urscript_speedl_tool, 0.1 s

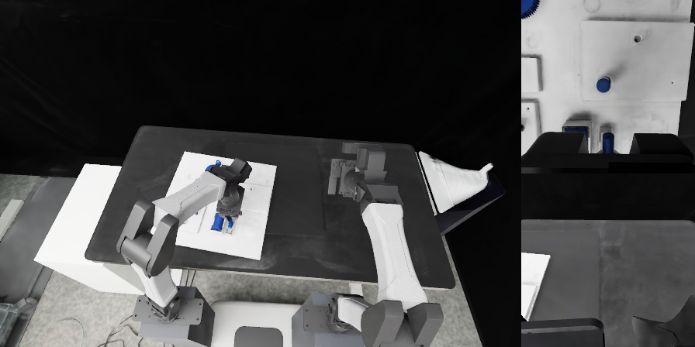R 268 706 437, 3 69 72, 100 0 -4, 72. L -76 856 397, 5 98 19, 99 -2 -17, 11. Camera 913, 2 83 56, 100 -3 0

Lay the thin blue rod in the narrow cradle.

speedl(in_tool([0.000, 0.000, 0.000, 0.00, 0.00, 0.00]), a=5) # right
rq_move(7) # right
speedl(in_tool([-0.001, 0.007, 0.000, 0.02, -0.01, 0.00]), a=5) # left
rq_move(255) # left
